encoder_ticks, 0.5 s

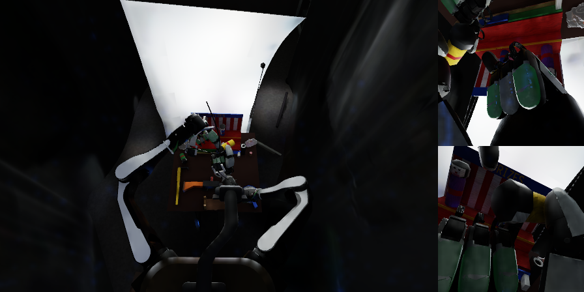R joints -39 -82 53 -119 -61 -111, 482 -56 202, 73 -53 43, -67 -45 59, 27, tips 46 97 68, 47 46 72, 21 76 6, 35 74 -11, 48 72 -25. L joints -16 -92 81 -153 -86 155, 470 -7 246, -2 -82 -57, 70 39 -60, 44, tips 31 -105 74, 31 -35 77, 20 -73 13, 36 -71 1, 49 -73 -16. Camera -101 -20 1123, 54 0 -84, 0 -100 1
1602,1113,2653,691,1352,783,27,46,97,68,47,46,72,21,76,6,35,74,-11,48,72,-25,1864,1004,2974,311,1074,3807,44,31,-105,74,31,-35,77,20,-73,13,36,-71,1,49,-73,-16

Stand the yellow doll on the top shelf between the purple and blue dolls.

1668,1139,2657,750,1518,874,0,46,97,68,47,46,72,21,76,6,35,74,-11,48,72,-25,1836,1135,2865,306,1050,3830,50,31,-104,74,31,-35,77,20,-73,13,36,-71,1,49,-73,-16
